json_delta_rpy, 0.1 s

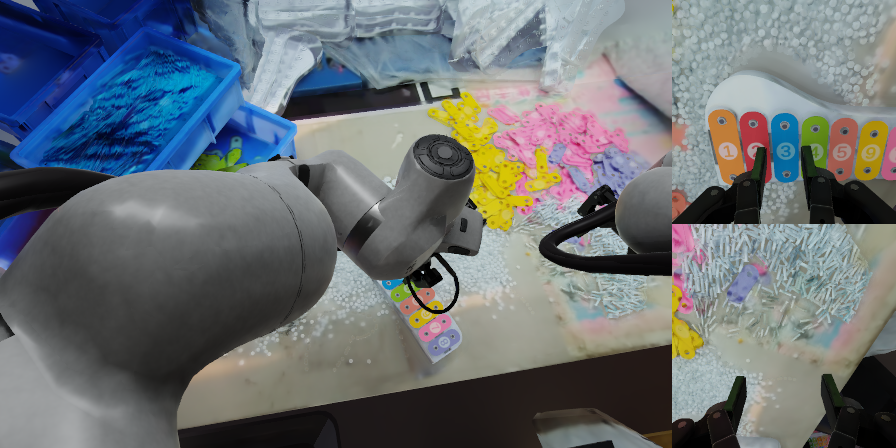R 357 -472 143, 0 0 -100, -91 -42 0, 70. L 402 -165 57, -2 0 -100, -91 -41 2, 35. Camera 154 -2 790, 44 -7 -90, -16 -99 0

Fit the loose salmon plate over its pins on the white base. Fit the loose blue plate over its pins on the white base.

{"left": {"position": {"x": 0.0, "y": -0.5, "z": 0.1}, "grip": 0.37}}
